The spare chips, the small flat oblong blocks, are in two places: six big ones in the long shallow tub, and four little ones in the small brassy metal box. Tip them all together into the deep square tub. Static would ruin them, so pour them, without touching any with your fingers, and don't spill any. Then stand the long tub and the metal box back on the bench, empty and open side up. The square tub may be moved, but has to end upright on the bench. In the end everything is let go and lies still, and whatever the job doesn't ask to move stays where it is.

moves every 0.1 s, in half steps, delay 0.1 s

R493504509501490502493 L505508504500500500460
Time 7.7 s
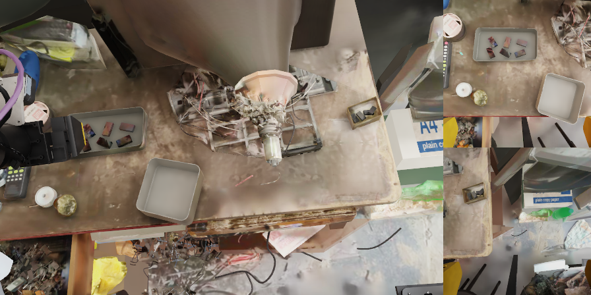C565 R590637328498589545600500504093 L412633320496586550600501507094

R487506517505480504493 L511516505502498501460
R479522532506464508500 L536546504498504501460
R473534545507450512500 L558566501498506501472
R466550557508436517500 L577584498498510501481
R459558566512426518500 L585596500499508502494
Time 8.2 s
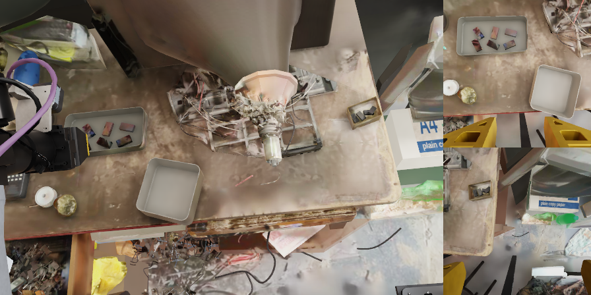C565 R589643332488590543598503521087 L421646319501590544600499500028

R453564566515420521500 L589604502499508502500
R451564565518418524500 L590608504501506502500
R451564563520416524500 L590608504504506501500
R450566561522418525500 L590608504506506502500
R448570554524418527500 L587604501506506500500
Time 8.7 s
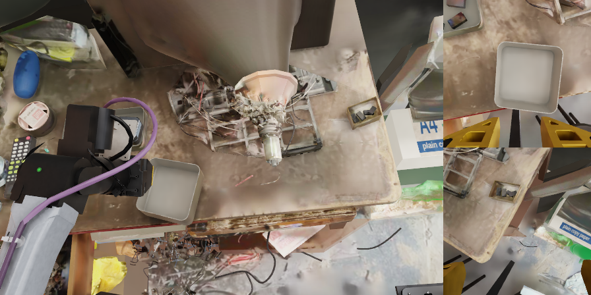C565 R583659345460586532577512563087 L442672314505594533599500485027

R447572550523420529500 L585598500506504500500
R446574545525420530500 L572586503506502500500
R445572543526422532500 L560578502504502501500
R442564544532424534500 L538552504504498501500
R438560545534426534500 L524536502504498501500
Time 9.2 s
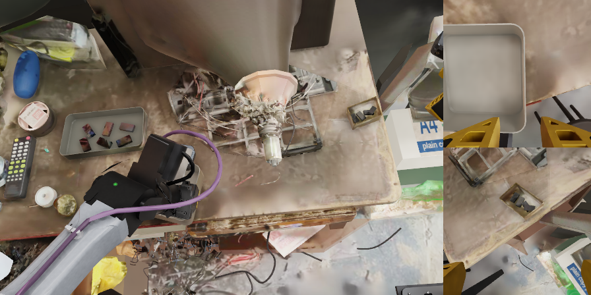C565 R577679354438577515540515590087 L457691310508595530597500476027

R434560536532430534500 L511518505504496501500
R434562528526434532500 L503510505
R440550515521444531500 L497506503
R446538506513454528500 L496506501
R454518494505468526500 L496506501
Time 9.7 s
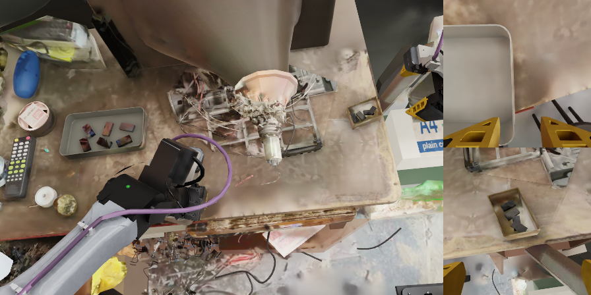C565 R570697363427569501501500600087 L459692310509595531597499476027

R461504489498480522500 L496506501
R467490483493488519500 L496506499
R472482482489494518500 L496506499
R474482480487496517500 L498504499
R474484480485498517500
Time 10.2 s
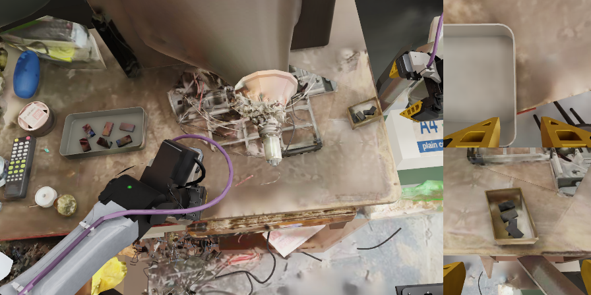C565 R568699365426567498492494600087 L458693311507595531598500478027

R475486479485500517500
R475484479484500514500
R479486480486500513500
R484490483487500509500
R491492487490500506500
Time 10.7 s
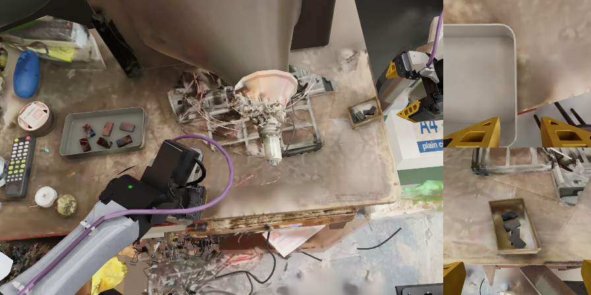C565 R565698363422562496492497600087 L458693311507595532598501478027

R496494491493500502500
R499496496
hold
hold
hold
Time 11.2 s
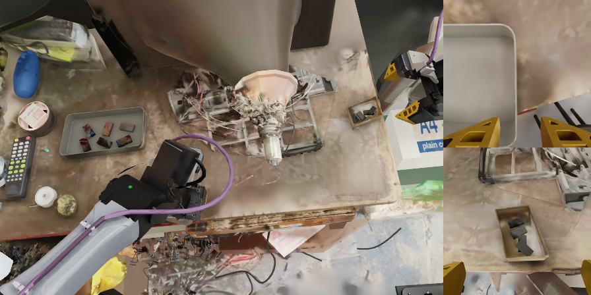C565 R565697362421561494492501600087 L458693311507595532598501478027

hold
R489514501500494500500 L500512506
R475524501500488500500 L500524515
R459544499500486500500 L501542525
R448556494500484500500 L501550535
R458560495501488498500 L503550536
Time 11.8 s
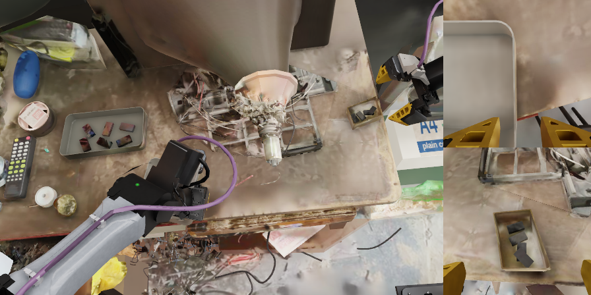C565 R559701362421560487486502599087 L458699312505596529598502478027

R469564500504494499500 L503548536507500496500
R487558503 L505536528507502496500
R499554504 L504528524507502496500
R502538507504502499500 L502512521507502496500
R502528507 L500504516505502495500
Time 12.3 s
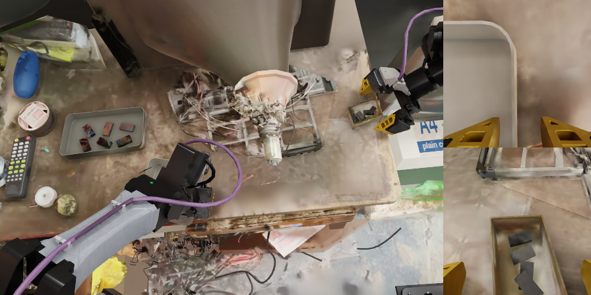C565 R554709361422560484481501598087 L459708315505595530598502478027

R503520505 L499498512
R503516505 L495498509
R503514505 L496500505
R503514505 L496500505
R501514502
